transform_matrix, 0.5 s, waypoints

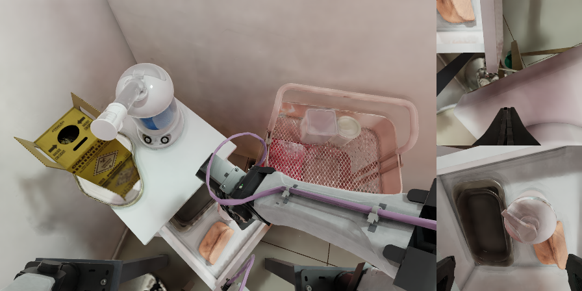R 196 -57 213, 16 12 -98, -76 -62 -20, 89. L -66 -17 233, -1 1 -100, -65 -76 0, 0. Camera 83 -38 812, 40 3 -92, 3 -100 -2
right matrix: 0.630 -0.759 0.165 0.196 -0.777 -0.619 0.118 -0.057 0.013 -0.202 -0.979 0.213; gripper: 0.089
left matrix: 0.761 -0.649 -0.005 -0.066 -0.649 -0.761 0.005 -0.017 -0.008 0.000 -1.000 0.233; gripper: 0.000

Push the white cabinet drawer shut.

right matrix: 0.651 -0.746 0.140 0.244 -0.759 -0.644 0.095 -0.142 0.019 -0.168 -0.986 0.254; gripper: 0.090
left matrix: 0.760 -0.650 -0.005 -0.060 -0.650 -0.760 0.004 -0.024 -0.006 0.000 -1.000 0.231
